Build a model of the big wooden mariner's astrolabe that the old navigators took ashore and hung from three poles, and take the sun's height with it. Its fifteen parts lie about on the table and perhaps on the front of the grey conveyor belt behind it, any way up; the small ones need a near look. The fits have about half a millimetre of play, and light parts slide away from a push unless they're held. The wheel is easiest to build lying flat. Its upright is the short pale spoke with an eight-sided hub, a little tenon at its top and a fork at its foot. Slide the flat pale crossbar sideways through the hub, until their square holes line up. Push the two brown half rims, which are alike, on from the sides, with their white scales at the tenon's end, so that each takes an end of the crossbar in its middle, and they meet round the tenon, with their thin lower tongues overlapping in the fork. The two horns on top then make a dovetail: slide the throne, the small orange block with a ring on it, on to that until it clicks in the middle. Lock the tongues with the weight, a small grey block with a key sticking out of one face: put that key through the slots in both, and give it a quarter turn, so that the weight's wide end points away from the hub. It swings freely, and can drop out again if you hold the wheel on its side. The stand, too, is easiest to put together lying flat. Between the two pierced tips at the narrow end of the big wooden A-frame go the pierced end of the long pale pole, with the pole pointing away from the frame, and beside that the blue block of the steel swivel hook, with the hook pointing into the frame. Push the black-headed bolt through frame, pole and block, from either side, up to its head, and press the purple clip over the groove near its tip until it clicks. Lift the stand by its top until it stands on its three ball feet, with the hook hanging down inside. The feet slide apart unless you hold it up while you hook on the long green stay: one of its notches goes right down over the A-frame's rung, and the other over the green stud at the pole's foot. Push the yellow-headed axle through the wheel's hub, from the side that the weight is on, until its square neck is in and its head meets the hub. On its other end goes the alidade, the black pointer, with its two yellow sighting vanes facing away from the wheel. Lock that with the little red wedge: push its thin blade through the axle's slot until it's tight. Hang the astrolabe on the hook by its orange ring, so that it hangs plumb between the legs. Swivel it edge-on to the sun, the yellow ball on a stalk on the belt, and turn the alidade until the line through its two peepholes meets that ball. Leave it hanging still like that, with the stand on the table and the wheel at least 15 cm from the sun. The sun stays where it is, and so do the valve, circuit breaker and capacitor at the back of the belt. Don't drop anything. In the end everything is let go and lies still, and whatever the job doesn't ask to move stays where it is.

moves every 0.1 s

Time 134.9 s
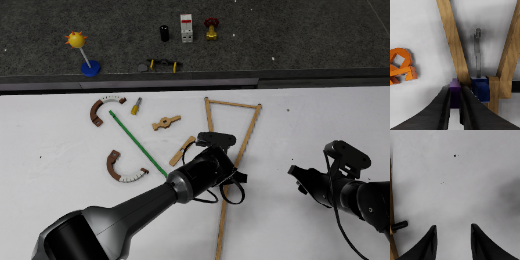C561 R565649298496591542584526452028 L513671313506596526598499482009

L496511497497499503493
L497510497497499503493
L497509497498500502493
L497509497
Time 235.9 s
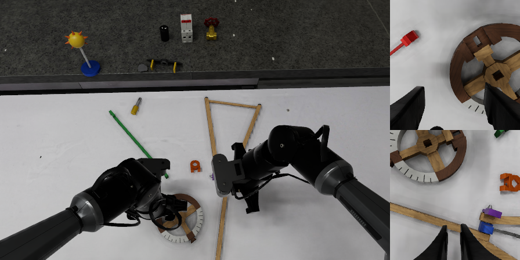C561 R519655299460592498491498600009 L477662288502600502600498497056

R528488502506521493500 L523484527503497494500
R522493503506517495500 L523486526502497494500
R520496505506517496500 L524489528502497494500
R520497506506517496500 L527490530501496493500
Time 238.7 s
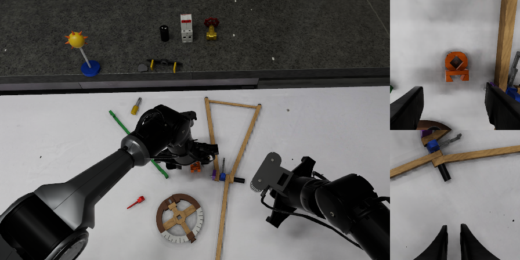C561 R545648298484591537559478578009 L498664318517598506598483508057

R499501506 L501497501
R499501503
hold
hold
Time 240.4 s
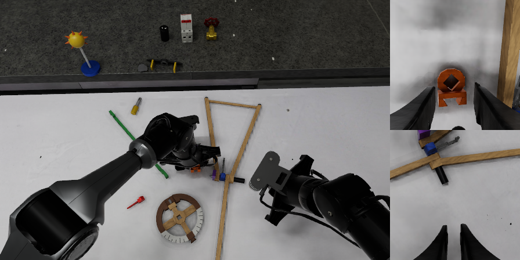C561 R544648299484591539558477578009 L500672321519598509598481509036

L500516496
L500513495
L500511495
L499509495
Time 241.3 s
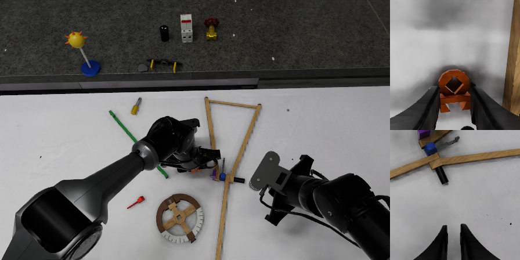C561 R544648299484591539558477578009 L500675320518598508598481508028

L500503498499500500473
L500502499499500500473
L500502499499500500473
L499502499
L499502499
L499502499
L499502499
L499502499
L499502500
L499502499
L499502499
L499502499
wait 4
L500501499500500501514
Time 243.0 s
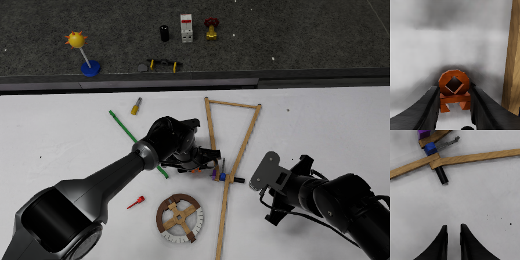C561 R544648299484591539558477578009 L500675320518598508598481508029

L500501499500500501512
L499501500500500500509
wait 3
L500499500500500502500
L499499500500500504500
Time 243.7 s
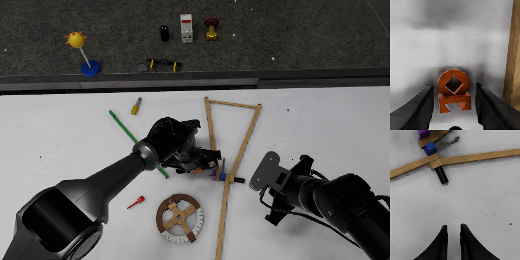C561 R544648299484591539558477578009 L501676320518598507598481508038

L499499500500500507500
L499499501500500510500
L499499501500499511500
L499498500500499511500
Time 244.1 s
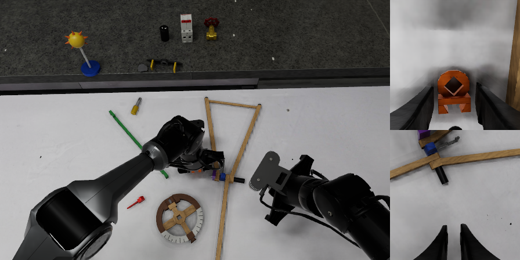C561 R544648299484591539558477578009 L501676320509599507599490508038

L499498500500499509500
L498497501500499507500
L498496501500499505500
L498496501500500503500
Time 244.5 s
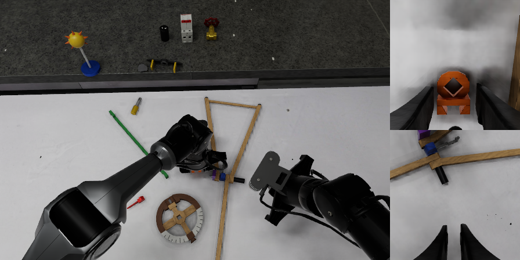C561 R544648299484591539558477578009 L501677320503600506600496509038

L499496500
L499496500
L499496500
L499496501
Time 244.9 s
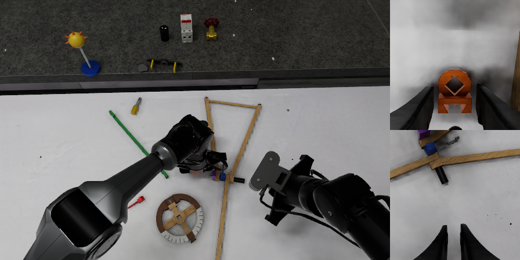C561 R544648299484591539558477578009 L500677319502600506600498509038

L500496501
L500496502
L501496502
L501497502
L501497502
L501497502
L501497502
L501497502
L501497501
L501498501
L501498501
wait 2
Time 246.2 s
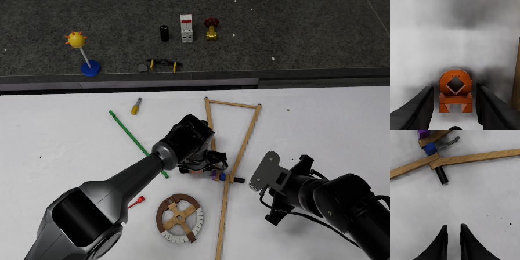C561 R544648299484591539558477578009 L500676319501600506600499509038

L501499500500500500462
L501499500500500500462
L500499500500500500474
L499500500500500500474
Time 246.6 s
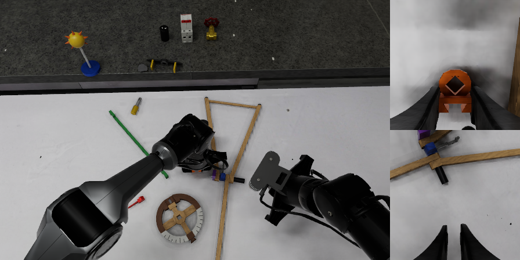C561 R544648299484591539558477578009 L501676319501600506600498509027

L499500500500500500474
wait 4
R503500500499503500500 L501493501501500499490
R506500501499505501500 L503486502503500498490
R515500501499511502500 L504477500504503497490
R523500502498517504500 L504472498504507496490
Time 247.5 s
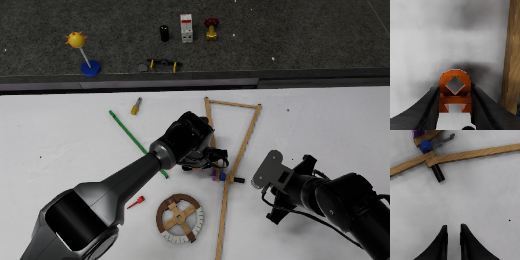C561 R547648300485591539563478575009 L501671320503600509600496507027

R528500501498522505500 L502475492503514497490
R531498500499523505500 L501479487501520499490
R531498498499524506500 L500484483500524500490
R531499497499524505500 L501487481499525500490
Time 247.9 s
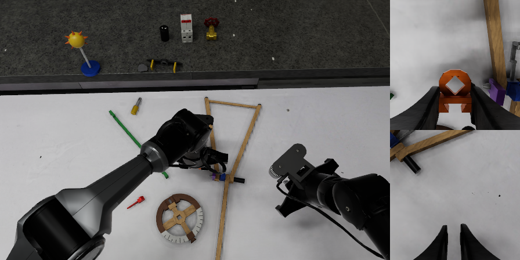C561 R556648301490591541580482557009 L501664317506599510599495486027

R528499495498522505500 L501489480499525500490
R525499495498520505500 L501490480500525500490
R518499495499515504500 L501491480500525500490
R512499496499511503500 L502492480499525500490
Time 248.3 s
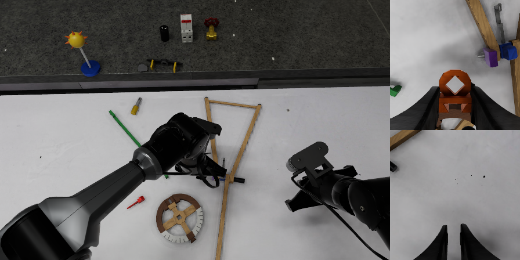C561 R563648300495591542590486541009 L501659311508599509591496459027

R507500496499507502500 L502493480499525499490
R504499497499504501500 L501495480499525499490
R503499497 L501496480499525499490
R503499497 L501497480499525499490
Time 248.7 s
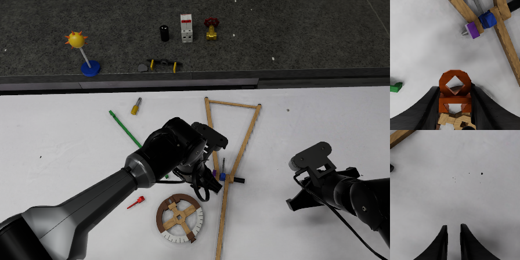C561 R564649300495591542591487539009 L500656305510599506576496436027

R503499497 L502498480499525499490
R503499497 L502499480499525499490
R502500498 L503501481499525499490
L502502481498525499490
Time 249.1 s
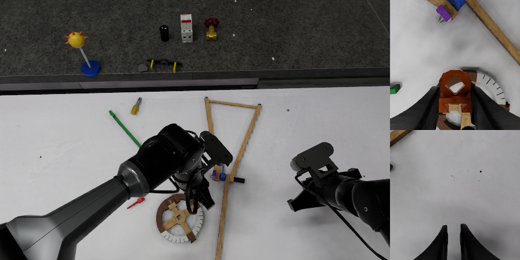C561 R565648299495591541592487538009 L500654299511599503555496417027

L502503481498525499490
L503504480498525498490
L503505480498525498490
L503505480498525498490
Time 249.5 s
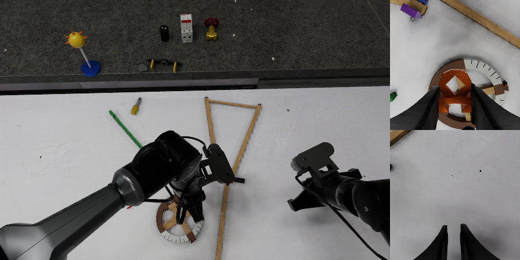C561 R565648299495591541592488537009 L499654294512599500529496405027

L504506481498525498490
L504507481498525498490
L504509481498524497490
L504509481498524497490
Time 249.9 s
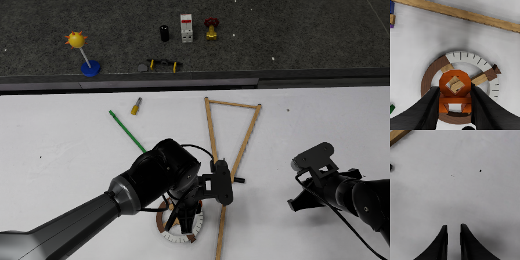C561 R565648299495591541592488537009 L499654288513599496501496400027

L505510482498524497490
L506510483498524497490
L506512482497524496490
L506512482497524496490
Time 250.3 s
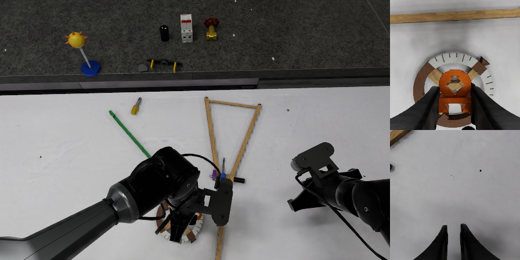C561 R565648299495591541592488537009 L499655283513599492473496404027

L506513482497524496490
L506513482497524496490
L506514481497524496490
L505515481496524496490
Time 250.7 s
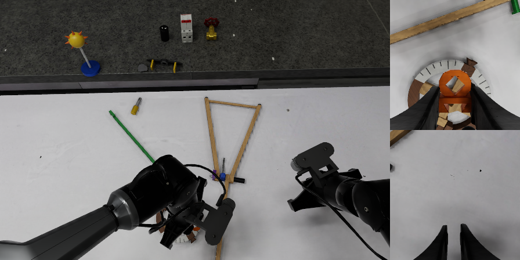C561 R565648299495591541592488537009 L499657279513598488447497415027

L505516481496524496490
L505516481496524496490
L505517481496523496490
L505519481495522497490
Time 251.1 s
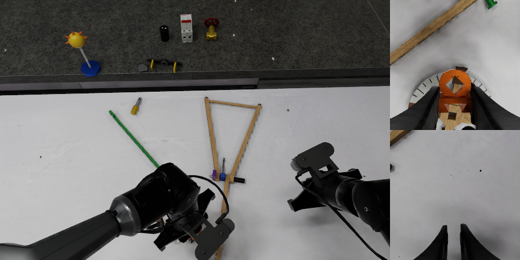C561 R565648299495591541592488537009 L499660274514598485426500433027

L505522483495518497490
L505525485495513498490
L504525488495508499490
L503524490495503500490
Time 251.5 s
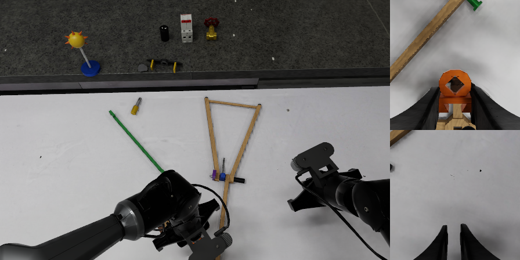C561 R565648299495591541592488537009 L500664272514598483416502446027

L503522492495501501490
L503522492494499501490
L503522492494499501490
L502521492494499501490
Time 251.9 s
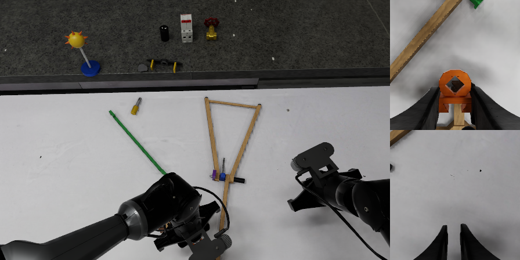C561 R565648299495591541592488537009 L500667272514597482415502447027

L502519492495498501490
L502518493495498502490
L502516492495498502490
L501515492495498502490
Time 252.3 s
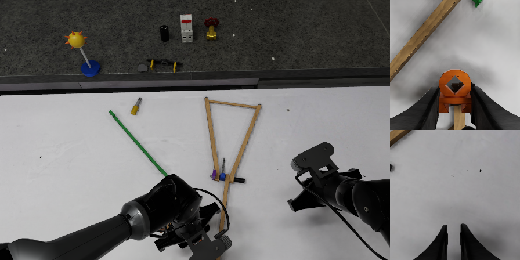C561 R565648299495591541592488537009 L500668272514597482415502447027

L501513493495498501490
L501513493495498501490
L501513493495498502490
L501512493495498502490
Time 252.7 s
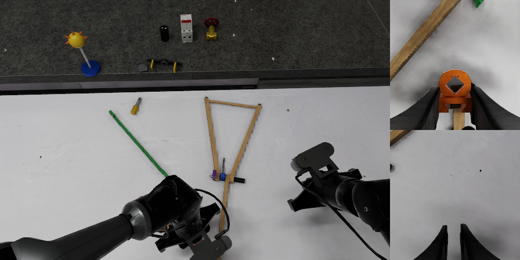C561 R565648299495591541592488537009 L501670271513597481415501447027

L501509494495499501490
L501505496497499500490
L500502497
hold
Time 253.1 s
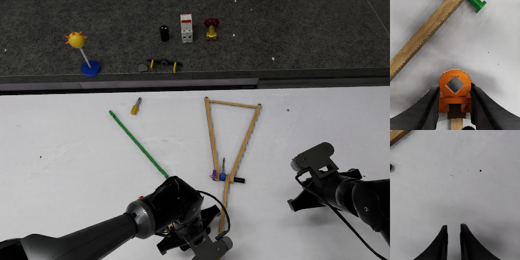C561 R565648299495591541592488537009 L501672270513597478416499446027

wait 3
L499501500501500501490
L499502501
L499504501
L499505501
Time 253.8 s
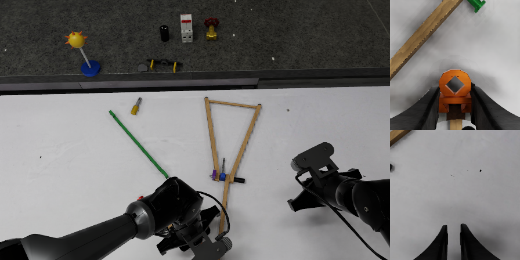C561 R565648299495591541592488537009 L501672270513597479416499446027

L499506500
L499506500
L499507500
L500508500
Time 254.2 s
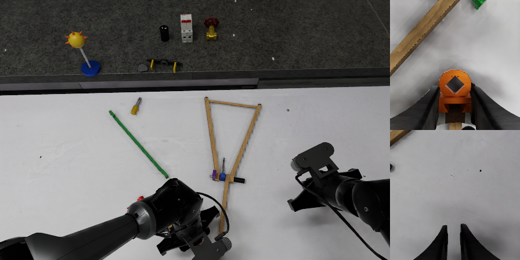C561 R565648299495591541592488537009 L501674270513597479416499445027

L500508500
L500508500
L500508500
L500508500
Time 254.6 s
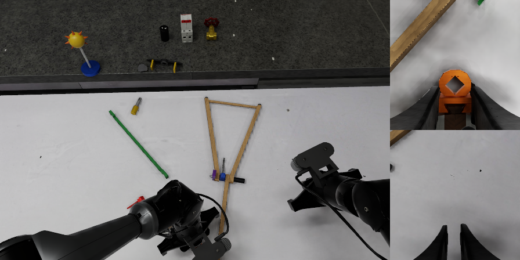C561 R565648299495591541592488537009 L501676270513597479416499445027

L500505500
L500504499
L500504499
L500504500
L500504500
L500504499
L500504500
L500504499
L500504499
L500503499
L500503499
L500503499
L500503499
L500503499
L500503499
L500503499
L500503499
L500500499
L500497500
L500498500
L500498501
L501498501500500499514
L501498501500500499511
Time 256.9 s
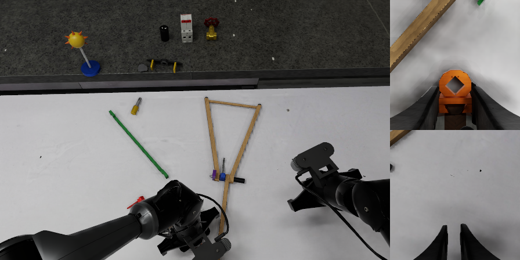C561 R565648299495591541592488537009 L501676270513597479416500446033

L500498501500500500508
L498498500
L499498500
L499498500
L497490501
L496483503
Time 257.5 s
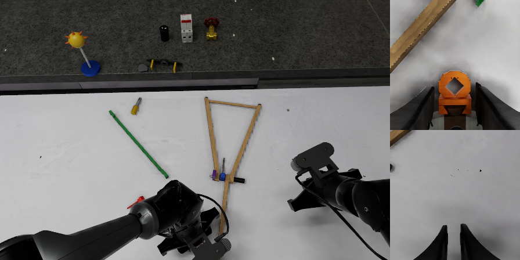C561 R565648299495591541592488537009 L500676270512597478416498446037

L496471507
L497460511
L496460518503495499500
L495465522505490500500
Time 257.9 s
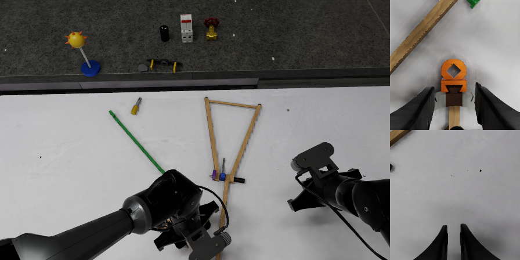C561 R565648299495591541592488537009 L499667272512597478417498445037

L495476528507484502500
L496484533508480503500
L496488536509478503500
L496489537510477503500
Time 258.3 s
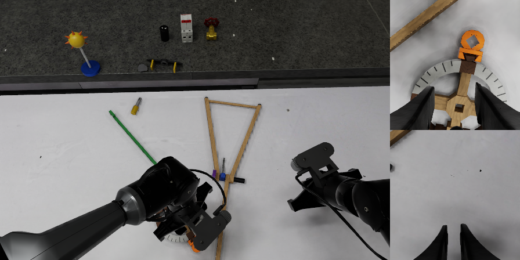C561 R565648299495591541592488537009 L498663281511599488430499428037

L495491537510476502500
L496492539510476502500
L496492541511476501521
L497491542512476500521
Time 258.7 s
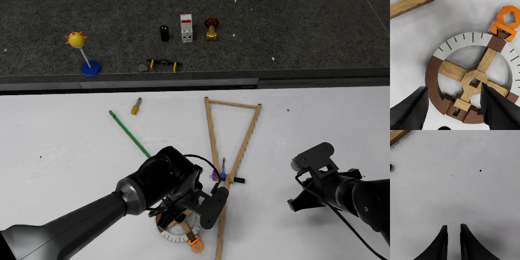C561 R565648299495591541592488537009 L495663291507600497451501413053

L497490542513476499510
L497488543513476498500
L496487544514477497500
L496486544514477497500
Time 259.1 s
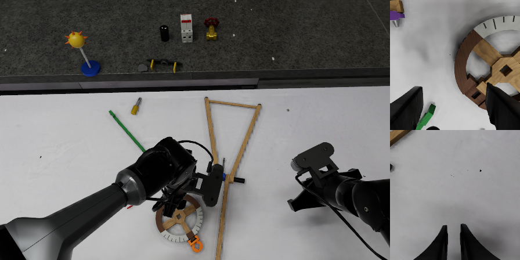C561 R565648299495591541592488537009 L493662301504600508475509404058

L496485544514477496500
L496485545515477496500
L495483545515477495500
L494482545516478495500
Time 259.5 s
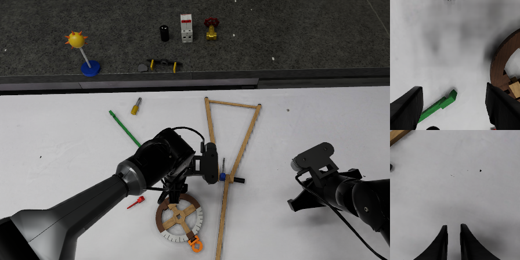C561 R565648299495591541592488537009 L490661311501598518501518402058

L494481546516478494500
L494480546517478494500
L494478546517478493500
L494477546518478493500
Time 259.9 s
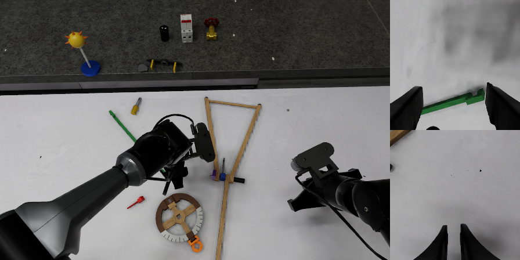C561 R565648299495591541592488537009 L487660321497596528527528408058

L493476546518479492500
L493475547519480491500
L493473547519480491500
L493472547520480491500
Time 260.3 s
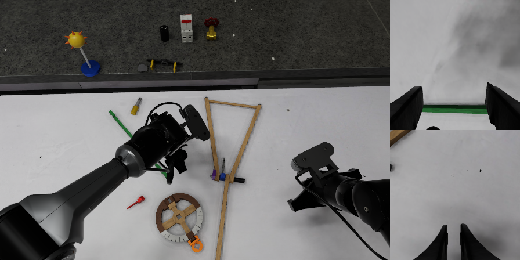C561 R565648299495591541592488537009 L483659331494592538550536421058

L492471546520481490500
L492470546520481490500
L492468546520482489500
L491467546521482489500
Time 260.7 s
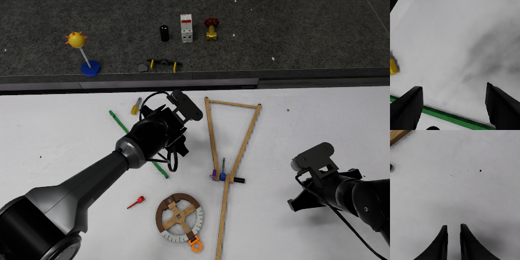C561 R565648299495591541592488537009 L480657341490588546570540441058

L491466546522483489500
L491465545522483489500
L491464545522484488500
L491463545522484487500
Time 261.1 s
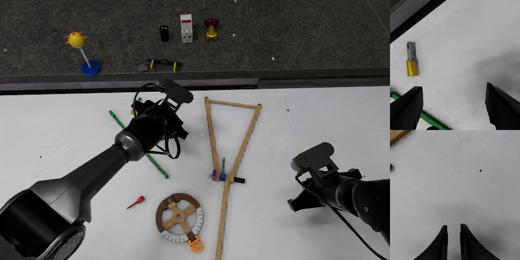C561 R565648299495591541592488537009 L476656350486582555585539464058

L490462545523485487500
L490460544523485487500
L490459543523486487500
L490458543523486487500
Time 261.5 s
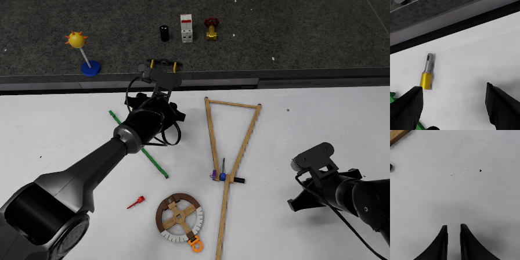C561 R565648299495591541592488537009 L471654359482576562594531489058

L490458542524487486500
L490457541524488486500
L494458532520494491500
L495458530519495492500
